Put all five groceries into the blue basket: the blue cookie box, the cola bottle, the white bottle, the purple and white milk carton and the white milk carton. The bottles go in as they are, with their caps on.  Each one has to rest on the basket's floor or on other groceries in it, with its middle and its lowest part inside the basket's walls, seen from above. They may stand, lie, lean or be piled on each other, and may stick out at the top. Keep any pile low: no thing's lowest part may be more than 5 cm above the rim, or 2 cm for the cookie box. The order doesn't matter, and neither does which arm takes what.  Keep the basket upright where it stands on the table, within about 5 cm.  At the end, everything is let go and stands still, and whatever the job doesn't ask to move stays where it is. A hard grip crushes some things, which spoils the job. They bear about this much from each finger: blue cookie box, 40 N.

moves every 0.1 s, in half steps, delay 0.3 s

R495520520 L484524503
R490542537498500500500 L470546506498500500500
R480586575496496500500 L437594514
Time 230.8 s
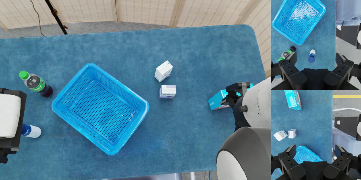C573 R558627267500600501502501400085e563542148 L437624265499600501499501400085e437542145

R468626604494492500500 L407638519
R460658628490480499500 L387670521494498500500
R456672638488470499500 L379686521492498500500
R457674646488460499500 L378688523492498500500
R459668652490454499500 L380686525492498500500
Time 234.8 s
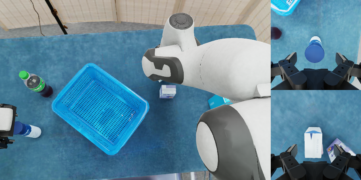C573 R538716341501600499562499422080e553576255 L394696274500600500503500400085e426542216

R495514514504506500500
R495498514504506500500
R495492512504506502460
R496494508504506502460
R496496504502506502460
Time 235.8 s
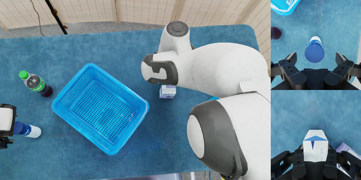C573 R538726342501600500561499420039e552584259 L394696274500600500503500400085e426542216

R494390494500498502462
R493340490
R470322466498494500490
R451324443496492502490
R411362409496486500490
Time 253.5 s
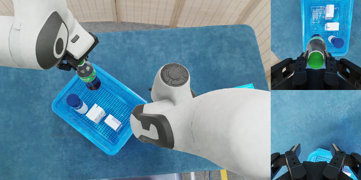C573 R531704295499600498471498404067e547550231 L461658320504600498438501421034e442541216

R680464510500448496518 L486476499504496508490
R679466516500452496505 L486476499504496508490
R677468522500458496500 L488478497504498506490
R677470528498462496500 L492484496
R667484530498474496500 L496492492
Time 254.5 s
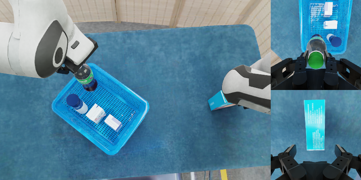C573 R603693306498600502520502402085e576548228 L459657318500600500439500421034e442540214

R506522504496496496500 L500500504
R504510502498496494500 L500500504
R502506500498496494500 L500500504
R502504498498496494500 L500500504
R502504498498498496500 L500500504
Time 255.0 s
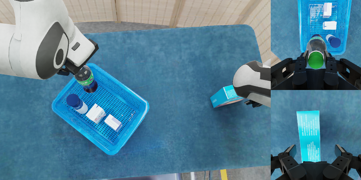C573 R608698307498600501521501402085e581552232 L459657318500600500439500421034e442540213

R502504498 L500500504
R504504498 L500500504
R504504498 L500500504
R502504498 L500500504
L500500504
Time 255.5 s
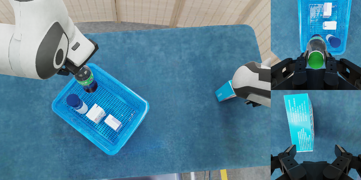C573 R608698307499600500524500403085e581552232 L459657318500600500439500421034e442540213

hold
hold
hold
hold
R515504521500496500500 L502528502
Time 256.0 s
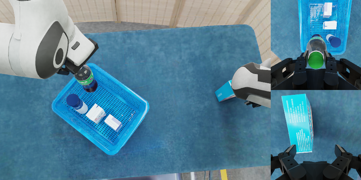C573 R608698307500600500522500403085e580552233 L459657318500600500439500421034e442540214

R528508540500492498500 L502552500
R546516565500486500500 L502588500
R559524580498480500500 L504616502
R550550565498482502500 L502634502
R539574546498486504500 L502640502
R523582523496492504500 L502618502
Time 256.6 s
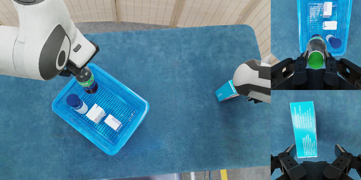C573 R611699312501600501525501403085e582555235 L459662318500600499439499421034e442541216

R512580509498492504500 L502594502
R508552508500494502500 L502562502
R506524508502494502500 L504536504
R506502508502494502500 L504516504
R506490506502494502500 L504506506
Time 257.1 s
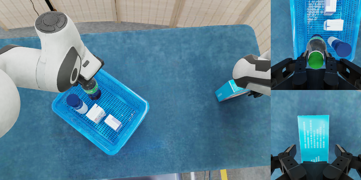C573 R617711319501600499529499404085e586565244 L459684318500600498439498421034e444548228

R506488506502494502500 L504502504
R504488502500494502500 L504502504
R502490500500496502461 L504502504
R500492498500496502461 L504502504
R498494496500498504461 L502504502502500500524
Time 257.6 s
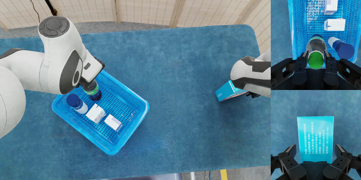C573 R617713320502600500530499405085e587568246 L459687318500600498439499421034e444550230

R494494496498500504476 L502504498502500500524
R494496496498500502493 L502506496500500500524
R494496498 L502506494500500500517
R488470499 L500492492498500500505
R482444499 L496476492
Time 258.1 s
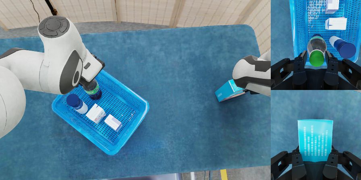C573 R618713320501600500531500405046e588567245 L459687319500600500439500421047e444550230

R452412495502502500500 L492458494
R423388487 L488438493
R371392472502514500500 L464416492498494500500
R330406460500528498500 L442400491498490500500
R304428453500540498500 L392406490498484500500
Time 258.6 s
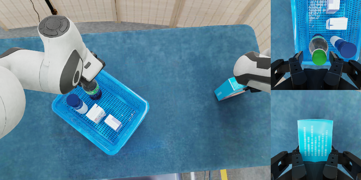C573 R615707321500600499533499405046e585564243 L460685319500600501439501421058e444549229

R295442450500548498500 L352418487498480500500
R301452448500554500500 L335440484496482500500
R310452453502560498500 L333460480496486498500
R320452455502564500500 L373476479496492498500
R322450458504568500500 L411484479
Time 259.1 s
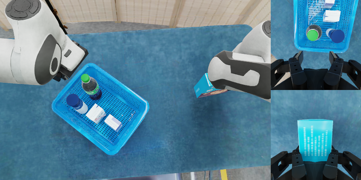C573 R584692317500600499517499402046e571551234 L446671321499600502446501416058e440544222

R326450460504568500500 L461490480496502496500
R328450462504566500500 L491490481496504496500
R340454465502562500500 L505490484496504496500
R352458467502556502500 L507490484496504496500
R348458469502554502500 L507490484496504496500
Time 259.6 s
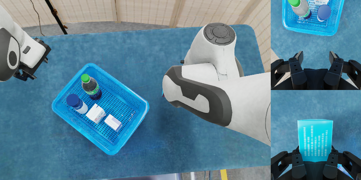C573 R547685311501600499481499402046e558545226 L423668321498600501451500413058e434543220

R339458473502552502500 L507490484496504496500
R325456474502548502500 L507490486498502496500
R313456477502542502500 L507492490
R327478484502530502500 L506496492
R346502489502520502500 L504500494
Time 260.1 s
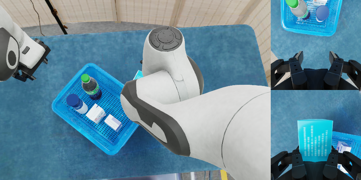C573 R517678304501600499452500412046e550542220 L423667320498600500450499414058e434542219

R392532500500512500500 L502502496
R431558510500510500500
R467554518500508498500
R485540523502508498500
R491522523504508500500
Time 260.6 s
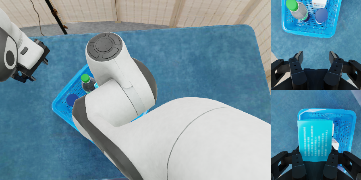C573 R488674298500600499442499418046e542543218 L424666319500600500450500414058e434542218

R491508523506508500500
R493502524506508500500
R493502522506508500500
R495504518506506500500
R495506512
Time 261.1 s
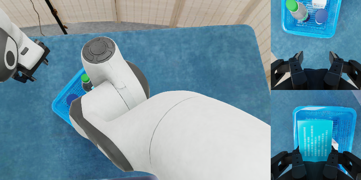C573 R486680298500600497441498419046e539547223 L424666318500600500450500414058e434542218

R496508504
R496506500
hold
hold
hold
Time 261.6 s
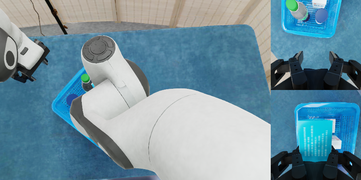C573 R485680301500600500439500421046e539547223 L424666319500600500450500414058e434542218

R502496500
R504496500
R504498498
R502498498
R502498498
R502498498
R502498498
R503524490
R503552484498498500500
R503588484
R501616484
R501630488
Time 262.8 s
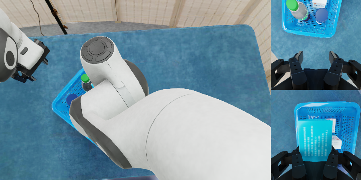C573 R485681301500600500439500421046e538549225 L424666319500600500450500414058e434542218

R500634492
R500616496
R498598502
R496566508
R493544512
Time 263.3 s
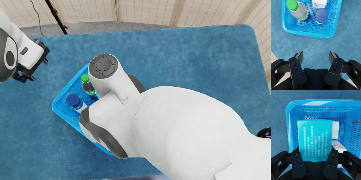C573 R485700298500600499440499420046e534555232 L424666319500600500450500414058e434542218

R493522512
R493510510
R496504506
R496504504
R498506504
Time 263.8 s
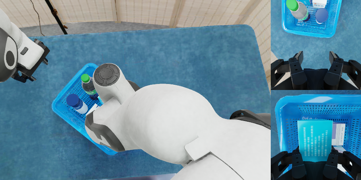C573 R486711298500600499440499420046e530562238 L424666319500600500450500414058e434542218

R498506502
R498506502500500498534
R498504502500500500534
R500504502500500500533
R500504500500500500521
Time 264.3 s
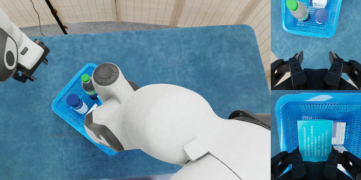C573 R485711298500600499439499420046e530562238 L424666319500600500450500414058e434542218

R502506496500500500507
R502506496
R502504496
R502502496
hold
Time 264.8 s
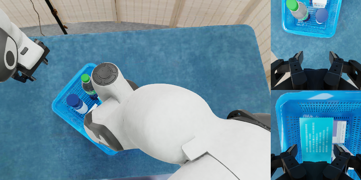C573 R485711299500600500440500420080e529562238 L424666319500600500450500414058e434542218

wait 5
R504484496
R504468496
R506452494
R511436491
R517426481
R526422473
R551412449496504498500
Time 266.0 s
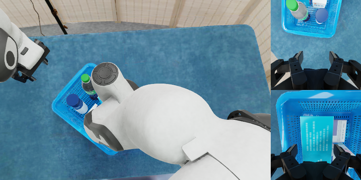C573 R484709300500600501440500420080e530561237 L424666319500600500450500414058e434542218

R574406428496504498500
R598412406496506500500
R614420392496506500500
R602438400496504502500
R583452417
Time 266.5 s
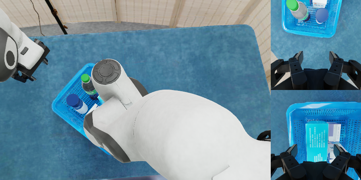C573 R490696295501600501439502421080e536552228 L424666319500600500450500414058e434542218

R549468445
R526480467
R509488482
R505494488496498504500
R503496490496498504500
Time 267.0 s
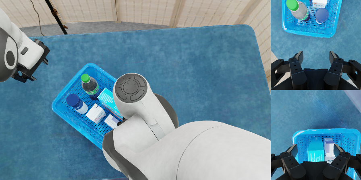C573 R504689283502600501436502423080e544542216 L424666319500600500450500414058e434542218

R503496490496498504500
R502494492
R502494492
R502494494
R500494494
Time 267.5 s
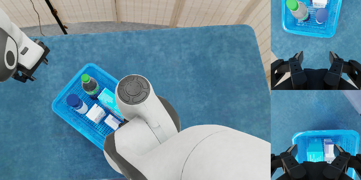C573 R504688282502600500437501423080e544541215 L424666319500600500450500414058e434542218

R500496496
R500498496
hold
hold
hold
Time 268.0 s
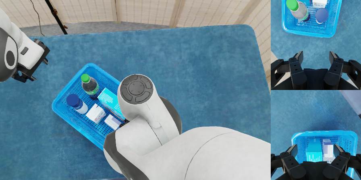C573 R505688281500600500437500422080e545541215 L424666319500600500450500414058e434542218

hold
hold
hold
hold
hold
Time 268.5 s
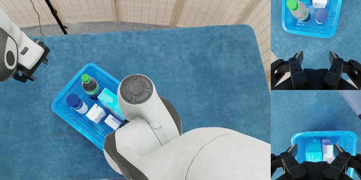C573 R505688281501600499437500422080e545541214 L424666319500600500450500414058e434542218

hold
hold
hold
hold
hold
